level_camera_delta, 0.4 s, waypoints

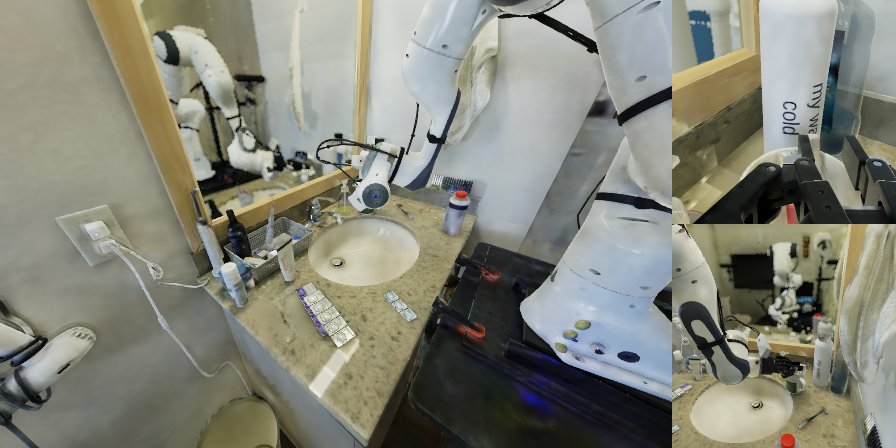R 143 307 864, 12 22 97, 99 0 -13, 28. Camera 440, 0 51 86, 100 0 0

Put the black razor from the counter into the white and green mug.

R520481489496503510499
